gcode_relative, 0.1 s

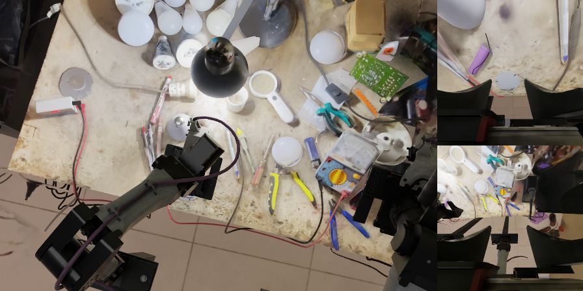R 271 -271 316, 47 0 -88, 1 -100 0, 87. L 244 109 15, 25 1 -97, 3 -100 0, 81. Camera 122 0 1154, 20 6 -98, 29 -96 0

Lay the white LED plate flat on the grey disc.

T2 G91 G1 X0.0 Y0.0 Z0.0 A0.0 B0.0 C0.0 S73.8
